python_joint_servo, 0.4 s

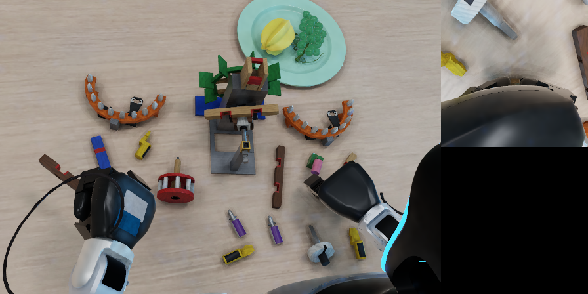R joints -8 -32 17 -6 -91 -8 -3, 231 -144 11, 10 -9 -99, 62 79 -1, 12, tips -32 77 130, -33 95 124, -59 42 53. L joints 8 79 -40 -32 76 51 15, 195 256 114, 31 39 -87, 77 -63 -1, 13, tips 23 74 117, 24 94 119, 54 44 49. Camera 6 210 728, 41 -20 -89, -6 -98 19
right.servo_j([-0.138, -0.559, 0.304, -0.100, -1.596, -0.148, -0.059])
right.gripper.move(0.012)
right.move_thumb(-0.032, 0.077, 0.130)
right.move_index(-0.033, 0.095, 0.124)
right.move_middle(-0.059, 0.042, 0.053)
left.servo_j([0.139, 1.385, -0.702, -0.558, 1.329, 0.891, 0.262])
left.gripper.move(0.013)
left.move_thumb(0.023, 0.074, 0.117)
left.move_index(0.024, 0.094, 0.119)
left.move_middle(0.054, 0.044, 0.049)

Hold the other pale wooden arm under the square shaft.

right.servo_j([-0.063, -0.679, 0.158, -0.251, -1.309, -0.252, -0.073])
right.gripper.move(0.000)
left.gripper.move(0.000)
left.move_index(0.024, 0.095, 0.119)
